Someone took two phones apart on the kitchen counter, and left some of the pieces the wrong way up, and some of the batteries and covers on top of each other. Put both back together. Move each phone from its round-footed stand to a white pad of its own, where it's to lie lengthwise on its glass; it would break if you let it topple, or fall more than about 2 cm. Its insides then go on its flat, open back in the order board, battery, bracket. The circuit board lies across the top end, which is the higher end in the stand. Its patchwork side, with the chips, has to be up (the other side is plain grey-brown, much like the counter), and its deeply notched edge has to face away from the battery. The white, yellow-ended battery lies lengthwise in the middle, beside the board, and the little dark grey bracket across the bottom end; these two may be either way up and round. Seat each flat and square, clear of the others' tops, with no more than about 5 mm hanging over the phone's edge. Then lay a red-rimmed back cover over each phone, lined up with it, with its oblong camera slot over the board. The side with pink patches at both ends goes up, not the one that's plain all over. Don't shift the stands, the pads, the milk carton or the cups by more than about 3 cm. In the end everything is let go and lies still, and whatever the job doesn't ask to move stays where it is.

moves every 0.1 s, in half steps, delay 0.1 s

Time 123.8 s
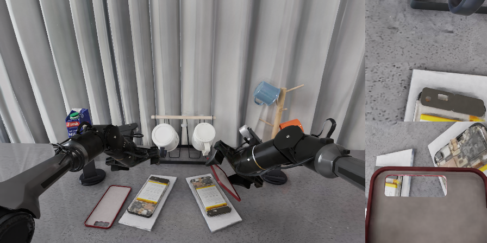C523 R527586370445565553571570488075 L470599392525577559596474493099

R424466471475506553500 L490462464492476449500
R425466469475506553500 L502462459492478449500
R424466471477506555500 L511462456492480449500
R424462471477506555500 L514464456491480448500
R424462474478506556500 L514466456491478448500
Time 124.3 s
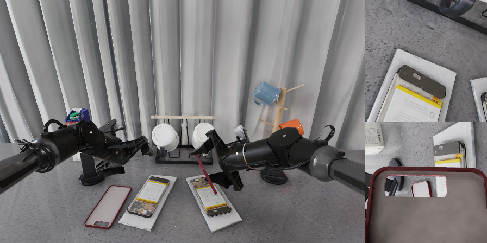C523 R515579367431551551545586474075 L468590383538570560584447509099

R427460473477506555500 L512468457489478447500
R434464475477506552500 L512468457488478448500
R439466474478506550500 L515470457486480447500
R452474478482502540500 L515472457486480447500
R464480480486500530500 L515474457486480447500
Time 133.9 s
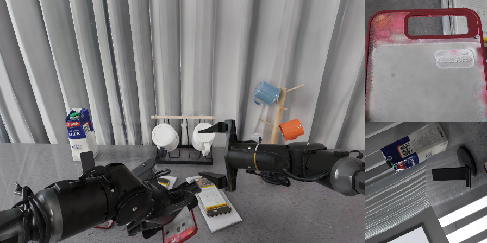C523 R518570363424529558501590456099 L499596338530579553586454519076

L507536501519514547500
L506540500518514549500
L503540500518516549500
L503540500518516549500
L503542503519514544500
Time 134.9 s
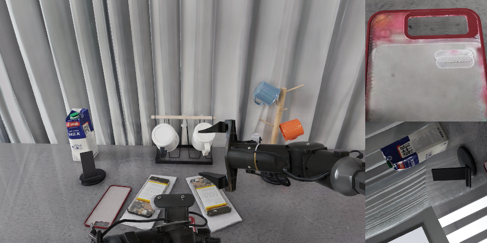C523 R518570363424529558501590456099 L500613332500580560600498502076

L499528513510506509500
L499526513507506510500
L498526511507504510500
L496526510507506510500
L496526510507506510500
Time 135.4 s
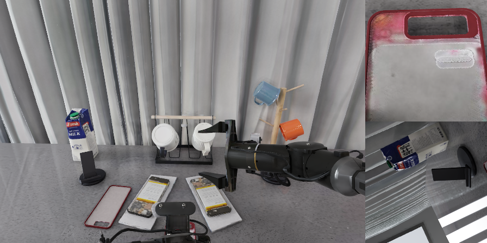C523 R518570363424529558501590456099 L500617332500580560600498502076

L495524512507506510500
L495522512507504510500
L495518512507504510500
L495514512507506510500
L495510512507506510500
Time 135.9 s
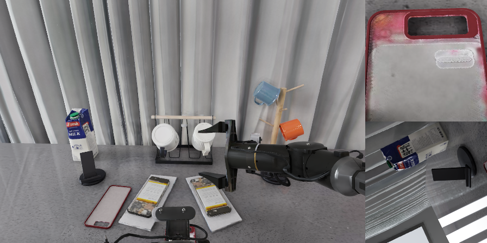C523 R518570363424529558501590456099 L500620332501579561600498502076

L495510512507506510500
L493510510507504510517
L493510510506504511517
L495510509505504510510
L495508506503502508500
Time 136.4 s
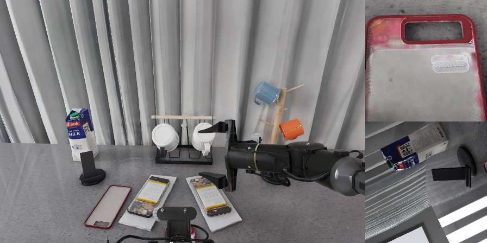C523 R518570363424529558501590456099 L501620332501578562600499500091

L494508503503502506500
L494506500
L494506500
L496506499
L496504499
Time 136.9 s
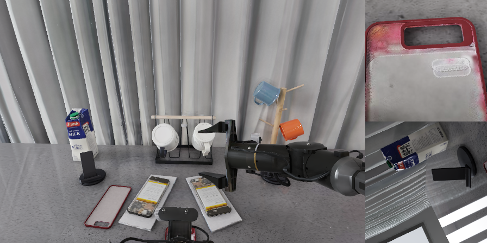C523 R518570363424529558501590456099 L500620333500577564600502498091

L497504500
L497504500
L499504499
L499504499
hold
L499484499
L499464499
L490444507496498502507
L485424519494498500507
L472418542494502500500
L463422561494508500500
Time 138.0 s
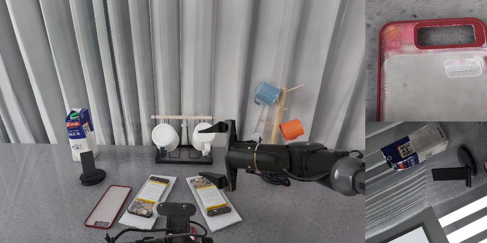C523 R518570363424529558501590456099 L498618334497580559600505500097

L466436558496508499500
L464442560497512497500
L463444564500512494500
L462444571501516493500
L478446559505514491500
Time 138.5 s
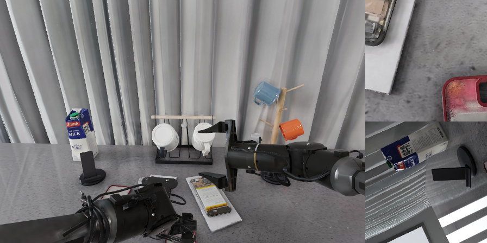C523 R518570363424529558501590456099 L487614344495586551600508498097

L480448560509514490500
L476450565511516488500
L469450575511518488500
L480450563511514488500
L479452565515514489500
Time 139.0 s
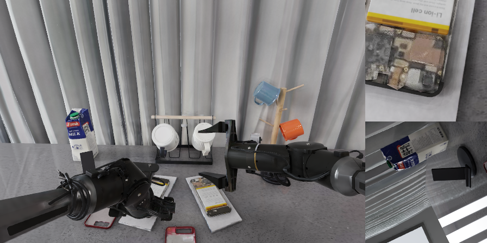C523 R518570363424529558501590456099 L476612354498588548600506492097

L473452568519514488500
L465452577522516488500
L475448566522512488500
L473444565525510488500
L468442568526510489500
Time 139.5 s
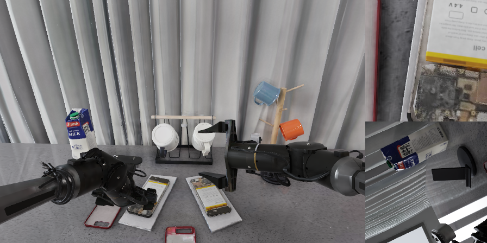C523 R518570363424529558501590456099 L466613363502588548599504488097

L459440577529510489500
L469440566528508490500
L469442564529506489500
L470444562531506490500
L473444562532506492500
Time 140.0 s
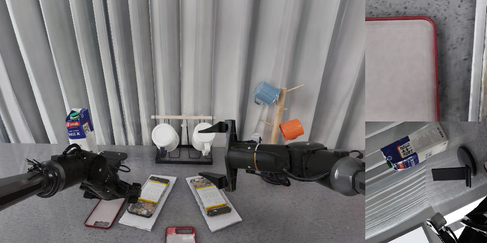C523 R518570363424529558501590456099 L455614371504586550599504485097

L478442556529504492500
L488448549529504492500
L495454544527504492500
L498454541527504492500
L500456538527502492500
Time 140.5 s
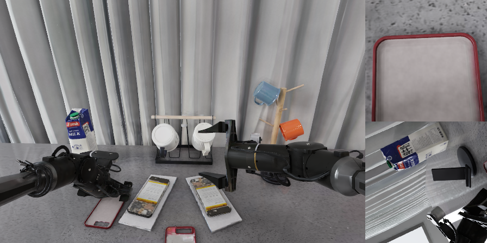C523 R518570363424529558501590456099 L449616376506584553599504484097

L502454537525502493500
L506448535525500493500
L508448532524502492500
L508450532524502492500
L507454531525502493500
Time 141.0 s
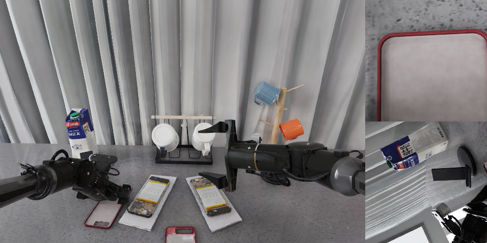C523 R518570363424529558501590456099 L448619376506584554598504483097

L508450532525500493500
L508444532524500492500
L510438534524500492500
L508438532524500492500
L510438531524500492500
L510438531524500492500
